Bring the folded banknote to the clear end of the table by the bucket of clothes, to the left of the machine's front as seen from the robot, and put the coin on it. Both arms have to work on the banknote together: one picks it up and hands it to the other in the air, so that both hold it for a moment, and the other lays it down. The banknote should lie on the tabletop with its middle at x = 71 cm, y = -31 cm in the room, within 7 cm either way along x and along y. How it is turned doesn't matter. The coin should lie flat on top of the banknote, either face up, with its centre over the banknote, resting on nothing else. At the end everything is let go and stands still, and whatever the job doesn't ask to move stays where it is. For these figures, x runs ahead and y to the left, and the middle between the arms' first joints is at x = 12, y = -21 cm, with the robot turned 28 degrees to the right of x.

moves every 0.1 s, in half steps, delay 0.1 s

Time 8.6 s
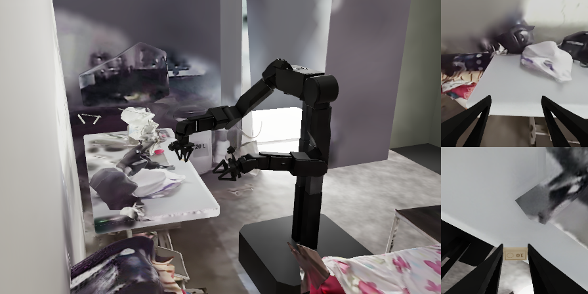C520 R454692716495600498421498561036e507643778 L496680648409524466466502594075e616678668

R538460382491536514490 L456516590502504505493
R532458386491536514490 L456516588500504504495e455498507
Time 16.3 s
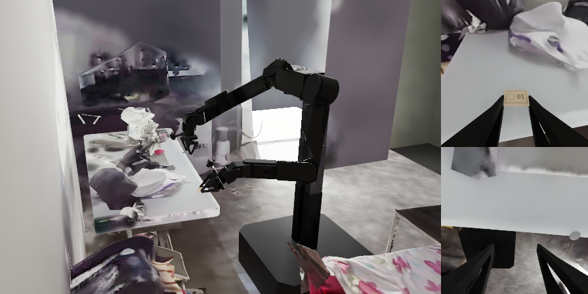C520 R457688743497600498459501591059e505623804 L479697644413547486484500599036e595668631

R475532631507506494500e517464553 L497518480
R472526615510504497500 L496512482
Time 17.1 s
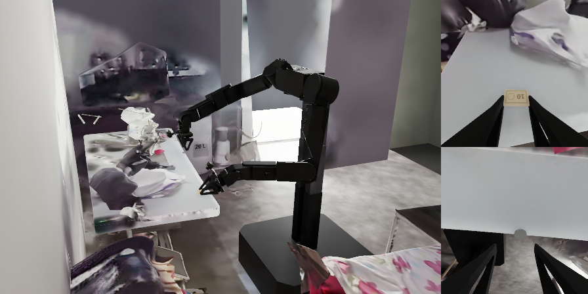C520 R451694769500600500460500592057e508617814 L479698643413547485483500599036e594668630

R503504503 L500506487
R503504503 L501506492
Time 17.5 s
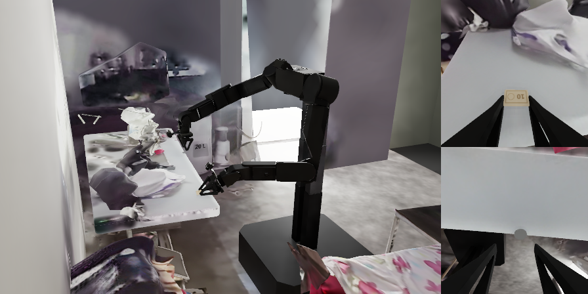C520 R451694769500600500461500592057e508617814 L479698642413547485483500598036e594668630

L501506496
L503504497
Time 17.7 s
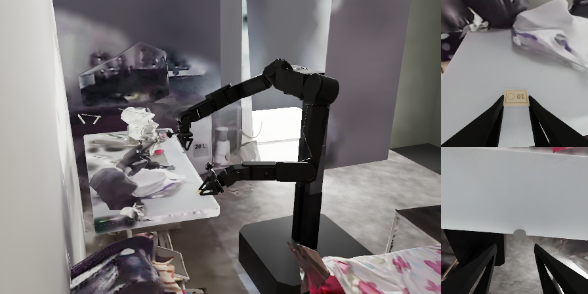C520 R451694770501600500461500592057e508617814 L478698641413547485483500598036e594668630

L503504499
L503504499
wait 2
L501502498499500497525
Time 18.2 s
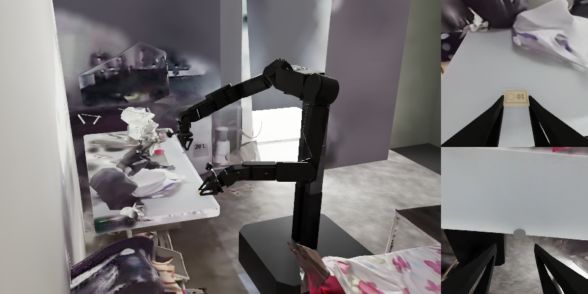C520 R451694770501600500461500592057e508617814 L478698641413547485483500599036e594668630

L501502498499500497525
L500500500500500500518
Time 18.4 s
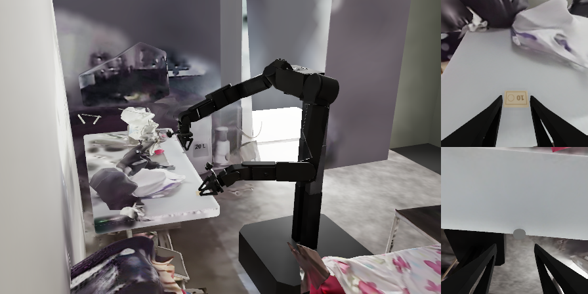C520 R451694770501600500461500592057e508617814 L478698641413548485483500599057e594667630

hold
L500500504
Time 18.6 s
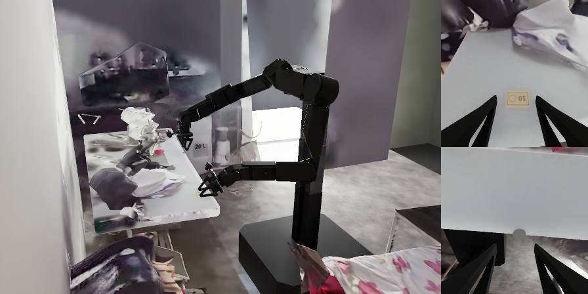C520 R451694770501600500461500592057e508617814 L478698641413548485483500599059e594667630

L500500504
L500500504
R498506499 L502498505
R496510500 L503496503
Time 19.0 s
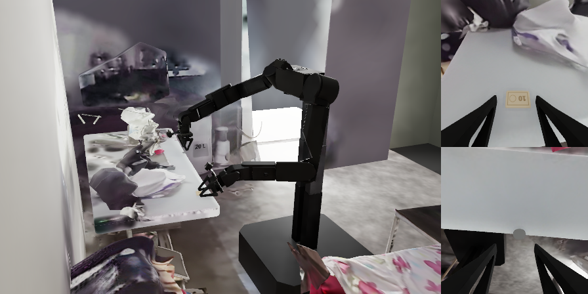C520 R450694770500600500461500592057e508617814 L478698641413547485483500599059e594667630

R492520499 L512486507
R492528493 L521476508
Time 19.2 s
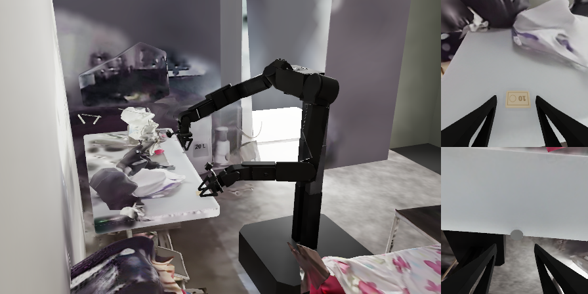C520 R450695771500600500462500592057e508617814 L478698641414548485483500599059e594667630

R498522495 L519480507
R504520484 L514474509
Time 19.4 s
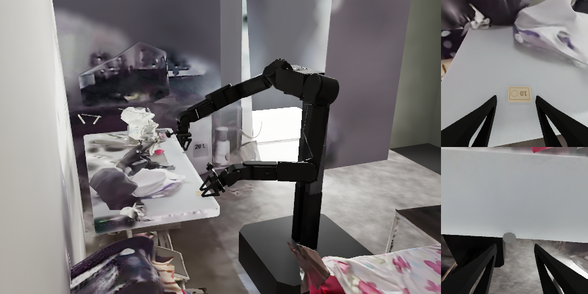C520 R448696774500600501464499593057e508617814 L481698640414550485482500598059e596667629

R506522477 L509468510
R506524479 L508464512
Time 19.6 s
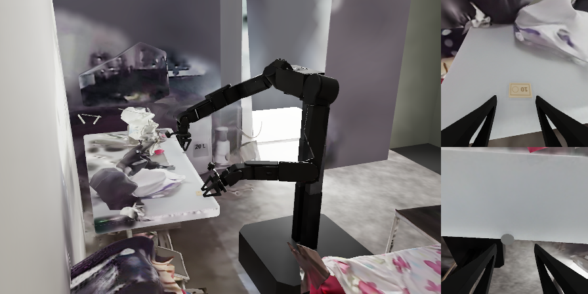C520 R448697774499600501463499593057e508617813 L483698641415551484482500598059e597668629

R507524481e491502484 L505460510500502506500
R507520481e490500486 L502460511500502506500
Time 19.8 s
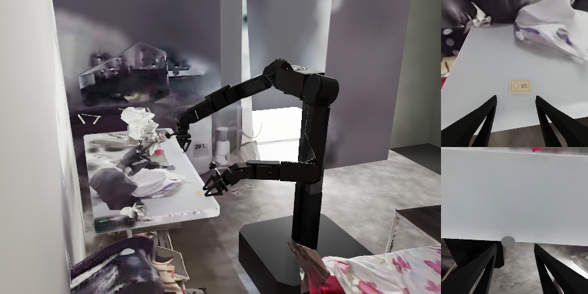C520 R448699773500600500463500593057e508618813 L484697641415551484482500598059e598668628

R504514484 L502460511500502506500
R496508482 L505462510500502506500
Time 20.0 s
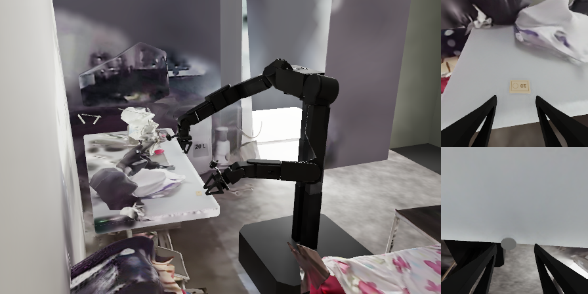C520 R449700774501600501463499593057e507618812 L485696641415551484482500598059e599668628

R501510481 L503464510499502508500
R502508477 L499470508500502506500
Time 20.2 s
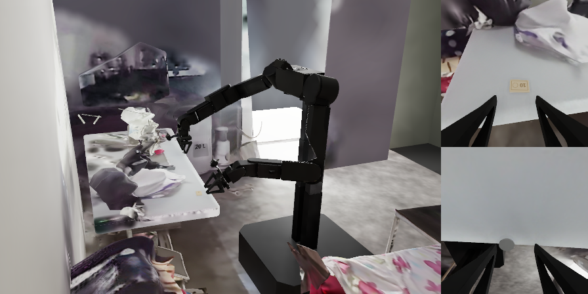C520 R449700774500600501463499593057e507617812 L486695641415551484482500598059e600668628

R502508477 L497474509500502506500
R502508477 L495474507500502506500
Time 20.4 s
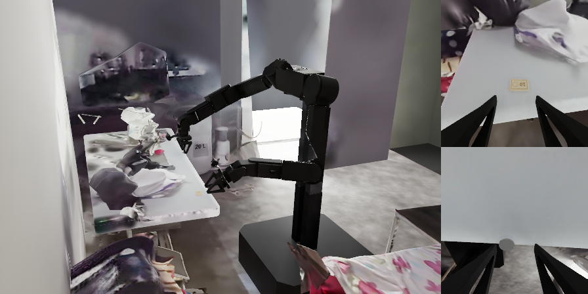C520 R449700774500600501463499593057e507617812 L486695641415551484482500598059e600668628

R502508477 L495474507500502506500
R502508477 L495474507500502506500
R502508477 L495476507500502506500
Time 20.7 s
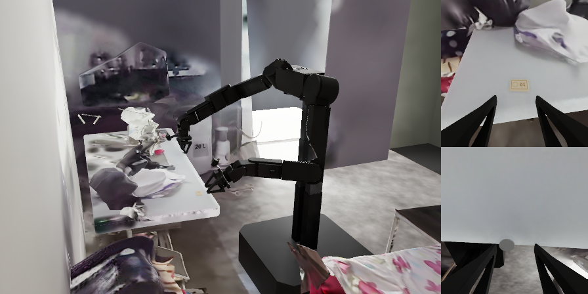C520 R448700774500600501463499593057e507618812 L486694642415550484482500598059e600668628

R504508478 L496482505
R505508481 L497490503
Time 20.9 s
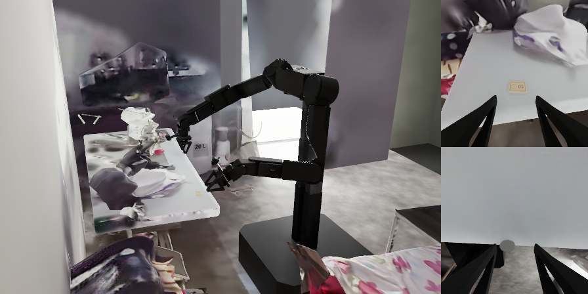C520 R448700773500600501463499593057e507618812 L486692642414549485482500598059e600668628

R506506489 L497494501
R505506491 L497496501
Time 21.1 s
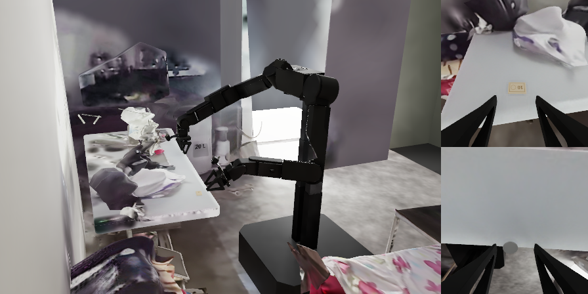C520 R448700773500600501463499593056e507618811 L486692642414549485483500598059e600668628

R505506491
R505506491
R505506491
R505504491
R505504491
R505506491
R505506491
R505506491
R507506486
R511504483
R511506483
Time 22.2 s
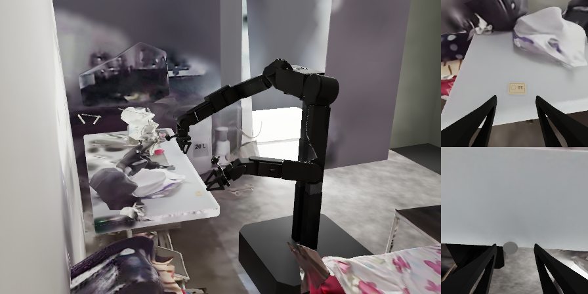C520 R448700773500600501464499593056e507618811 L486692642414549485483500598059e600668628

R510506485
R510506485498496499460
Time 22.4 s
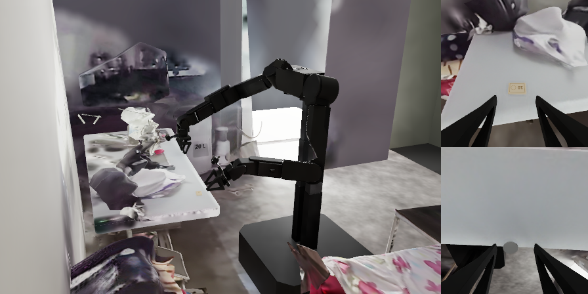C520 R448700772500600501464499593056e507618811 L486692642414549485483500598059e600668628

R510506485498496499460
R507506498500500500469
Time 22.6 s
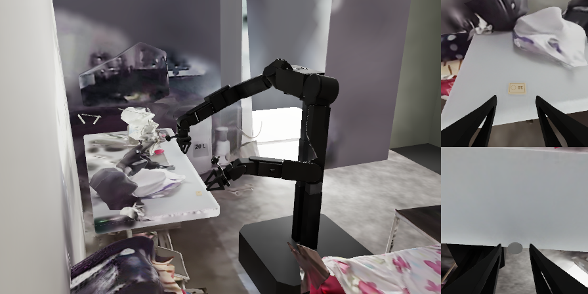C520 R448700770500600500462500592032e506618811 L486692642414549485483500598059e600668628

R505504510503502499489
R507506511503500499490
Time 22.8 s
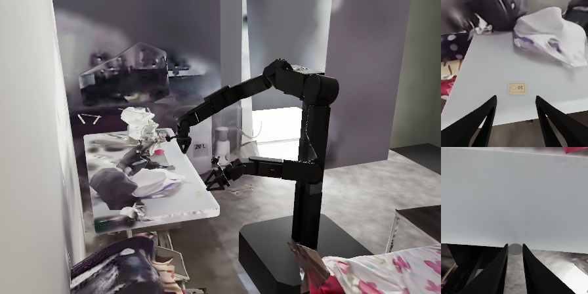C520 R448700769499600499462500592021e506618810 L486692642414549485483500598059e600668628

R505504510503500499490
R505504510
R505504510
R504500508 L504498495499500502509
R501496503 L510496491499498502509
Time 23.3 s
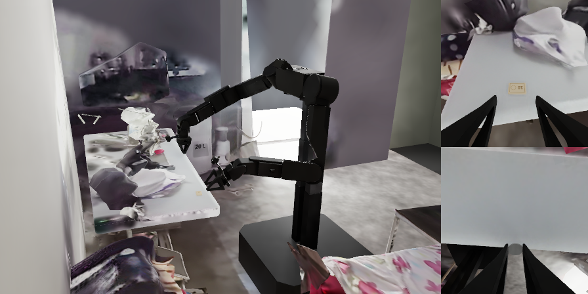C520 R448700769499600500461500592021e506618810 L486691642414548485482500598063e600668628

R498486493500498500490 L520494480499496502513
R496474483497496501490 L532496471497496501509
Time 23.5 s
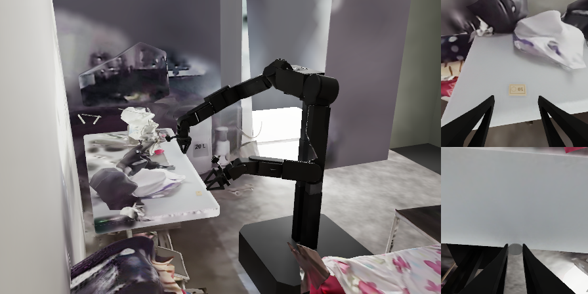C520 R449700769500600500461500592021e506618810 L486690641413547484482500598070e602668627

R493462457494488504490 L543496458497494501513
R486452433490482509490 L547488454499492504509
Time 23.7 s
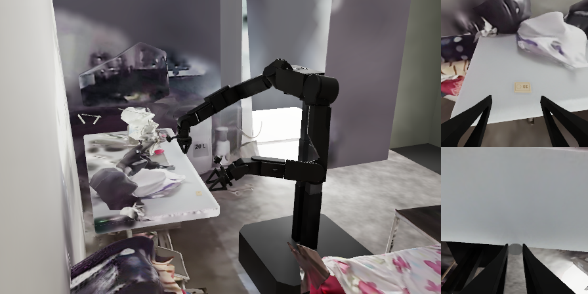C520 R450700767501600500459500591021e506618810 L490689637413546482480501598078e605667626

R485448407486474516490 L553484449500490506513
R486444384482468519490 L557484451500490506509
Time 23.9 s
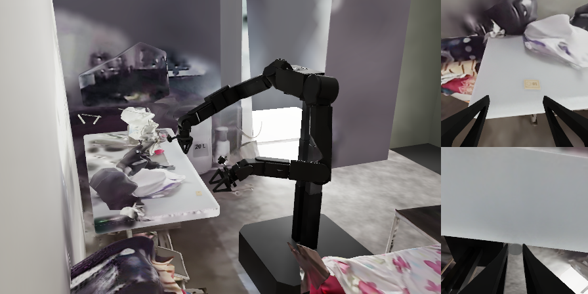C520 R450698764499600499455501589021e506618810 L493688633413545479477501597084e609667624

R497452358481462516490 L558484447499492504513
R503458348481462516490 L558484447499492504509
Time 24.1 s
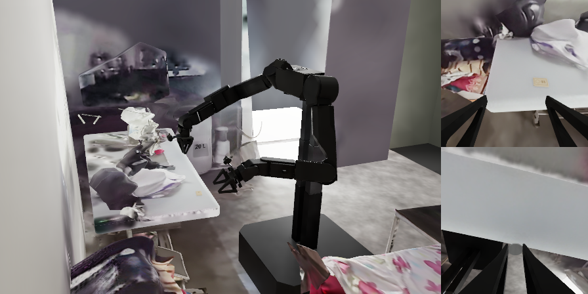C520 R451696751494600492442503582021e504619807 L500686627413543476473501596093e616665622

R511464350483468517490 L554482447498490506507e559488490
R514466358484472515490 L551486455500492506500
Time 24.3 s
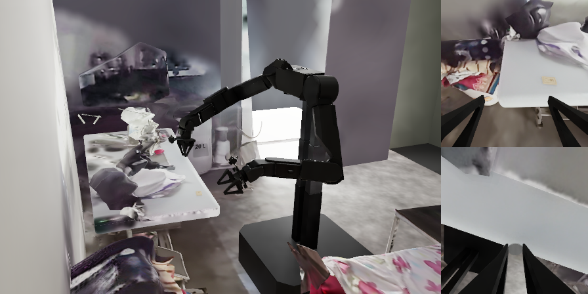C520 R453695737491599487433504574021e503621802 L505684621413540472470501595098e621664621

R521468358485476512490 L543490465500494504500
R520468360488480510490 L538490467499494502500
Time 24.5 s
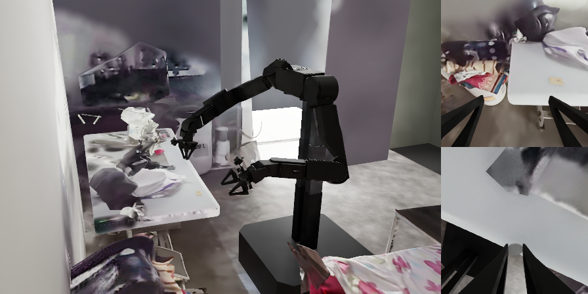C520 R456695729490598483429504570021e502623798 L508683618413539470467500595099e625663621

R523468357487480512490 L524492477
R523470359487480512490 L518496487
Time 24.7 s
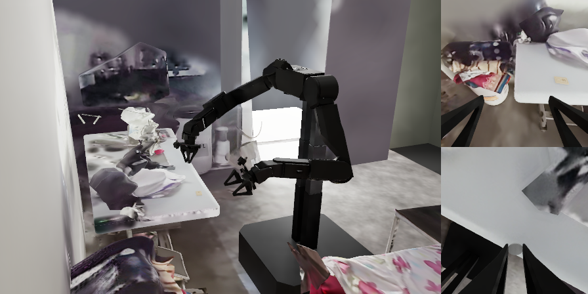C520 R459695716489597480424505565021e500625792 L511682615413538468466500594099e628662620

R524472362488480510490e488522417 L511502493
R521472363489482511490e492522412 L508502496
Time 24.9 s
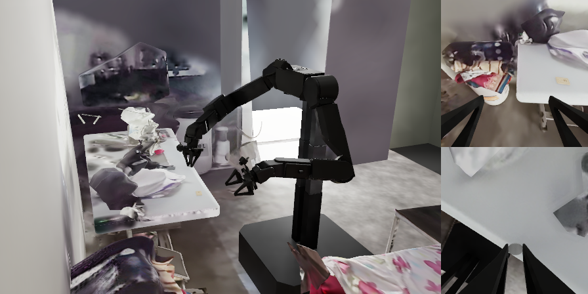C520 R464695700486596476418503557021e499628782 L512681614413538468465500594099e629662619

R520474365488484508490 L504504500
R520480371489484507490 L504504500
